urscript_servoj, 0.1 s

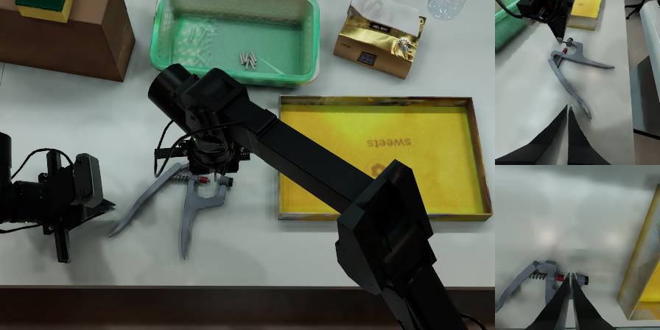R joints 46 139 121 -70 5 43, 346 39 32, 10 0 -100, 6 -100 0, 2. L joints 7 92 42 -30 50 82, 277 201 35, 17 -75 -64, -98 -21 -1, 0. Camera 3 3 850, 39 -2 -92, 0 -100 2
servoj([0.7947, 2.4303, 2.1151, -1.2165, 0.0818, 0.7429]) # right
rq_move(248) # right
servoj([0.1151, 1.6100, 0.7338, -0.5279, 0.8681, 1.4258]) # left
rq_move(255) # left

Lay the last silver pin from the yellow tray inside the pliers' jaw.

servoj([0.7927, 2.4511, 2.0806, -1.1635, 0.0822, 0.7426]) # right
rq_move(255) # right
